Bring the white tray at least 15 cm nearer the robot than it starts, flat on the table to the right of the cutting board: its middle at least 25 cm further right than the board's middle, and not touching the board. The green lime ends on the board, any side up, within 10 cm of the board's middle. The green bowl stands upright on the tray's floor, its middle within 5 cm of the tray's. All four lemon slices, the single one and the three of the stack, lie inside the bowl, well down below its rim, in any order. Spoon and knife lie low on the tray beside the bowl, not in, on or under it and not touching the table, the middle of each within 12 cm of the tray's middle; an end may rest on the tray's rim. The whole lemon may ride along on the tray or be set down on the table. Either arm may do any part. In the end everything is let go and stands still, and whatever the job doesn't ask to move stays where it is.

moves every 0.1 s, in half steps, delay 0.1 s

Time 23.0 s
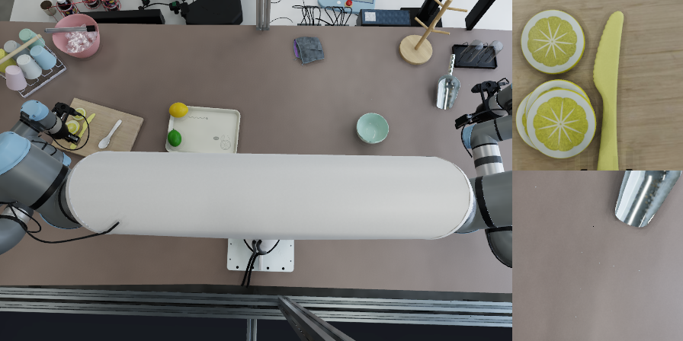C574 R710844392494600502598506519087 L312882390500600500592500461036

hold
L500506500
L500512500
L500516500
L498520500
L500518502
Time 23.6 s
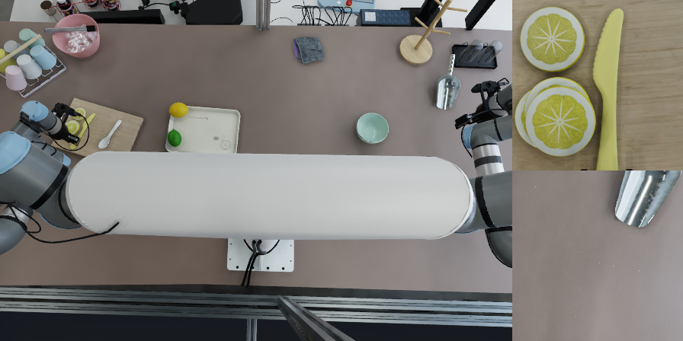C574 R710844392494600502598506519087 L312882390500600500592500462036

L500516502
L502512504500500500493
L502508504500500500493
L502506504500500500491
L500506502
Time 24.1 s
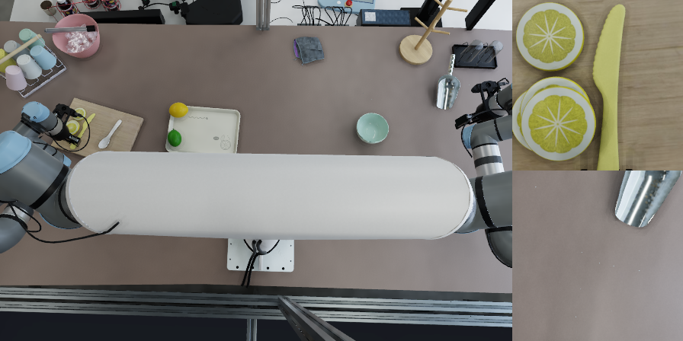C574 R710844392494600502598506519087 L312884390500600500592500462033

L500504502500500500471
L500504502500500500471
L500502502500500500473
L500502502500500500474
L502502502500500500477
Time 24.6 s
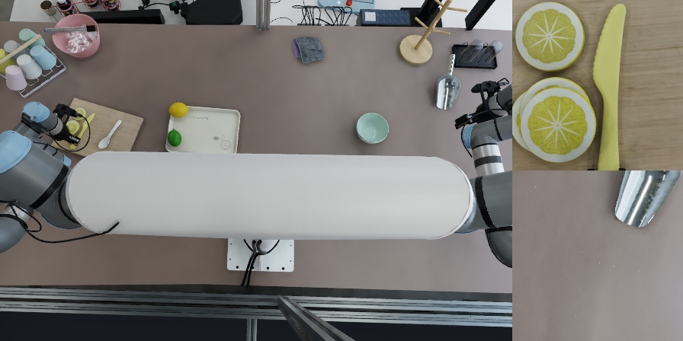C574 R710844392494600502598506519087 L312884390500600500592500462024

L502502502500500500477
L506488500500500500477
L508476498
L522458499
L532440500
L544436503
L555436507
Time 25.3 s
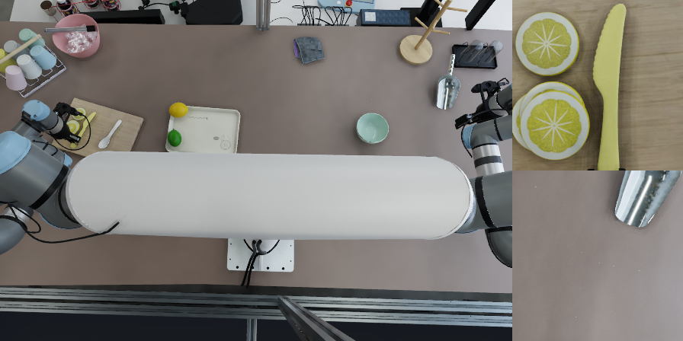C574 R710844392494600502598506519087 L315881390500600500592500462024

L544452505
L532468504
L518482501
L510490499
L504496500
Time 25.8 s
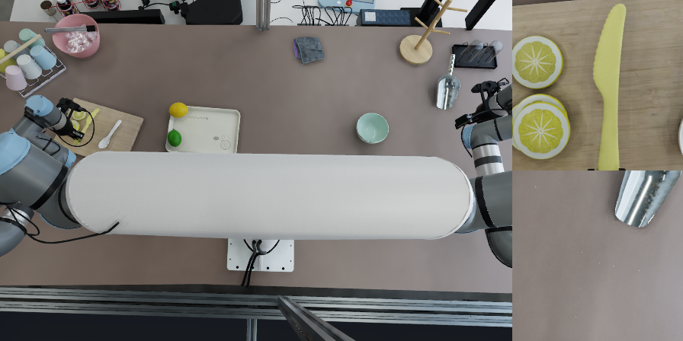C574 R710844392494600502598506519087 L321874391500600500592500462024

hold
hold
L496502498
L496502498
L496502498
L496504500
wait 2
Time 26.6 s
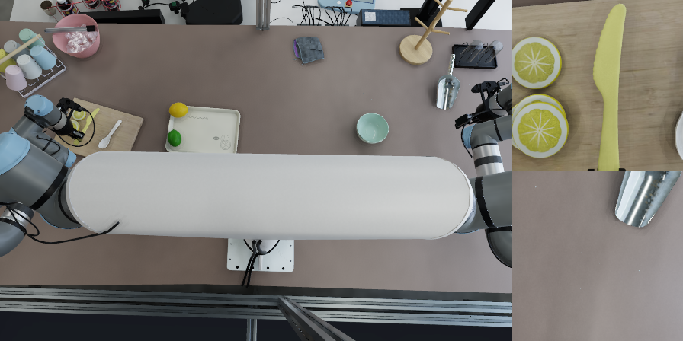C574 R710844392494600502598506519087 L321873391500600500592500462024

hold
hold
L504498502
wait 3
L526484500
L550472499
L588460497
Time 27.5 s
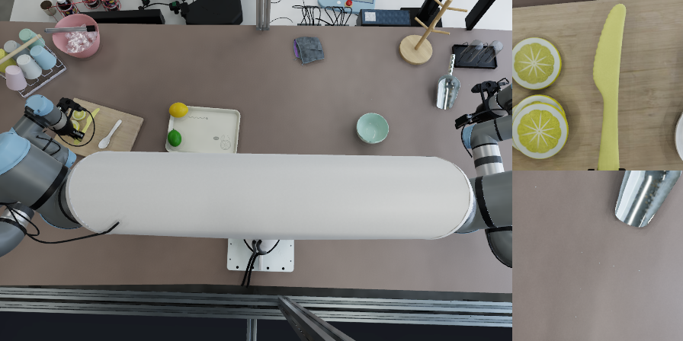C574 R710844392494600502598506519087 L322873391500600500592500462024

L614454495
L638458494
L650462493
L660472492500496500490
L664480492
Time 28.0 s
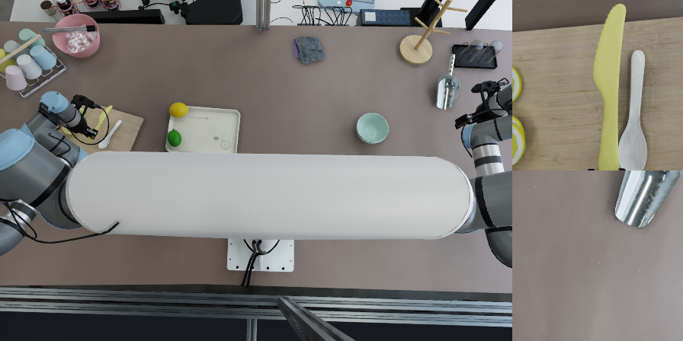C574 R710844392494600502598506519087 L339867391500600500592500462024

L668488494
L670494496500494500490
L670496496
L670498496
L670500496500494500490
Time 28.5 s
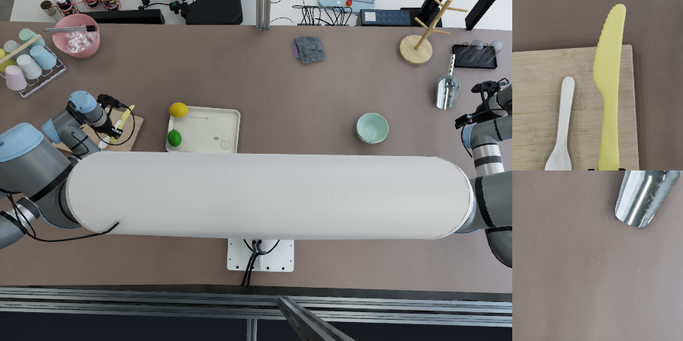C574 R710844392494600502598506519087 L364865391500600500593500464024

L670500494
L670500494
L670500494500494500490
L670500496
L670500496
